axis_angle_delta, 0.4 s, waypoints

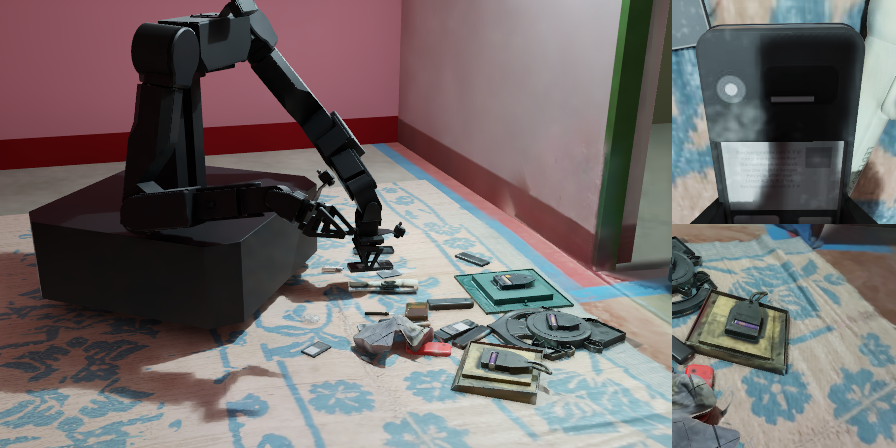R 443 -226 307, 94 1 -35, 12 -95 28, 99. L 373 155 71, -2 1 -100, 56 -83 -2, 46. Camera 952 -1662 883, -33 88 -34, 94 35 0

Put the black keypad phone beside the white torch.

right position: -0.1 0.2 0.2
left position: 3.0 -5.3 0.0; rotation: 0.37 -0.58 -0.73 1.8; gripper: 3.7
